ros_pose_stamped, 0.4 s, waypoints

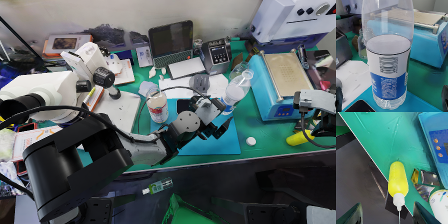R 247 -371 170, -6 -3 -100, 93 -37 -4, 50. L 320 -123 108, 64 -75 -17, -76 -65 2, 98. Camera 78 31 596, 42 2 -91, 4 -100 -1
right_pose: {position: {x: 0.2468, y: -0.3710, z: 0.1695}, orientation: {x: -0.826, y: -0.563, z: 0.031, w: 0.005}}
right_gripper: {position: 0.0501}
left_pose: {position: {x: 0.3205, y: -0.1235, z: 0.1084}, orientation: {x: 0.697, y: -0.313, z: 0.583, w: 0.276}}
left_gripper: {position: 0.0976}

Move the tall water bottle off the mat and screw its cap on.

right_pose: {position: {x: 0.2499, y: -0.3293, z: 0.1395}, orientation: {x: -0.702, y: -0.712, z: 0.013, w: -0.002}}
right_gripper: {position: 0.0516}
left_pose: {position: {x: 0.3222, y: -0.1267, z: 0.0952}, orientation: {x: 0.701, y: -0.327, z: 0.575, w: 0.267}}
left_gripper: {position: 0.0982}
